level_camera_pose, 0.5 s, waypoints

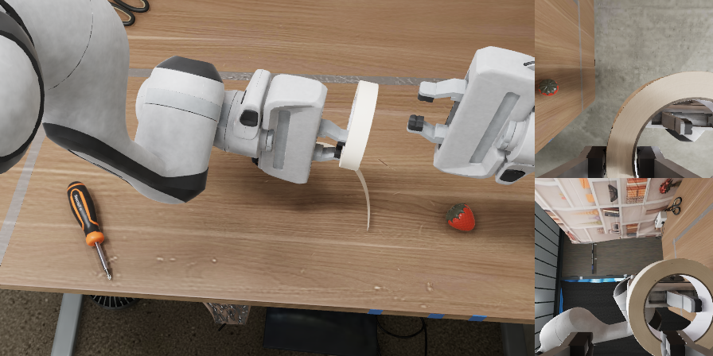R 187 536 408, -97 2 22, 2 100 -1, 48. L 103 644 427, 97 4 -23, 5 -100 2, 21. Camera 869, 0 86 50, 100 0 0
R547634352403502522502600499048 L526661357597504477505400502021

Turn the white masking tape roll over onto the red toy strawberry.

R547634353402501522501600500048 L527659357597500478500400500000
